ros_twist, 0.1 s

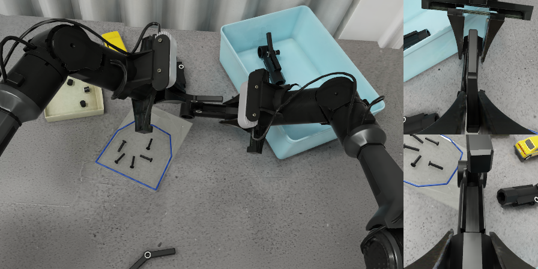R 404 -133 109, 32 66 -68, 94 -11 33, 30. L 387 -22 184, 19 -72 -66, -96 2 -29, 8. Camera 0 -3 714, 50 -10 -86, -2 -99 11

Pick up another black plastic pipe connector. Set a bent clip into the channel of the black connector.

right_twist: {linear: {x: 0.000, y: 0.000, z: 0.000}, angular: {x: 0.00, y: 0.00, z: 0.00}}
right_gripper: {position: 0.000}
left_twist: {linear: {x: 0.004, y: 0.001, z: -0.001}, angular: {x: 0.00, y: 0.00, z: 0.00}}
left_gripper: {position: 0.000}
